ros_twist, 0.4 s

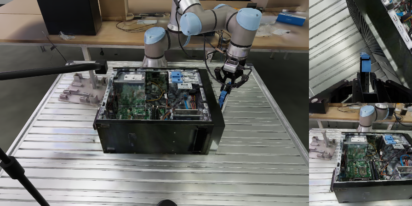R 396 321 153, -1 -1 -100, -50 -86 1, 26. Camera 1095 35 688, -75 -2 -67, -3 100 0

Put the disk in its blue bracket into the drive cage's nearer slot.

twist: {linear: {x: 0.000, y: 0.002, z: 0.173}, angular: {x: 0.00, y: 0.00, z: 0.00}}
gripper: {position: 0.000}
